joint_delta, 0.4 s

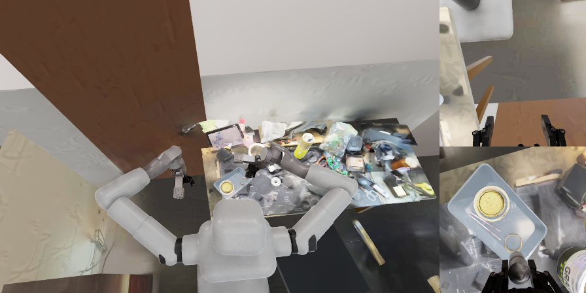R joints 88 54 -95 -109 43 54 45, 393 -120 145, 7 33 -94, 98 -21 0, 28. L joints -116 46 131 -100 1 -48 -63, 359 231 127, -14 1 -99, 3 100 1, 68. Camera -94 43 1344, 49 -1 -87, -7 -100 -2

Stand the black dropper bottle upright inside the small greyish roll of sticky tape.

R524484470504538497470493 L500500500500500500500499
